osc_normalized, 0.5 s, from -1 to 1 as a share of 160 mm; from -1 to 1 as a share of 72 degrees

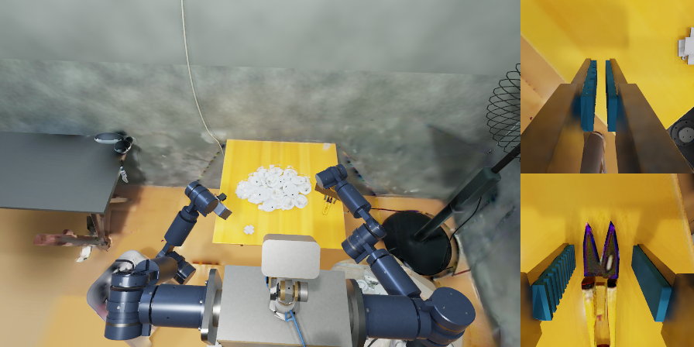R 586 -251 13, 14 -6 -99, -39 -92 -1, 40. L 470 242 97, 26 -22 -94, -66 -75 0, 6. Camera -151 49 1312, 56 3 -83, 5 -100 0

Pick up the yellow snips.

[-0.002, -0.019, -0.005, 0.000, -0.001, 0.001, 0.65, 0.008, 0.019, 0.003, 0.001, 0.002, 0.001, 0.04]
